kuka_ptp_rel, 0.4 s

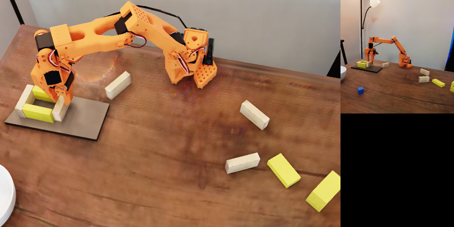R joints 57 41 -43 89 150, 140 -218 53, 1 -4 -100, -3 -100 4, 14. Camera 529 74 700, -52 -11 -84, -21 98 0

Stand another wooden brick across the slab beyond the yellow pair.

PTP_REL {A1 0.46, A2 6.61, A3 -7.63, A4 2.23, A5 1.40}
GRIP(0.0)
